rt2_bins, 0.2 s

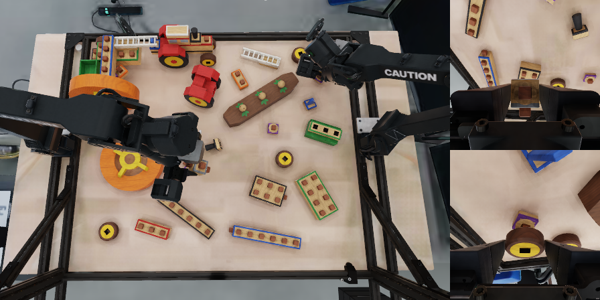R 224 -330 50, 47 -12 -87, 25 97 0, 51. L -88 49 207, -19 -46 -87, 98 -18 -12, 31. Camera -172 -22 805, 20 0 -98, -1 -100 0

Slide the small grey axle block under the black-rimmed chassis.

0 128 128 128 128 128 121 220 128 128 128 128 128 128 255
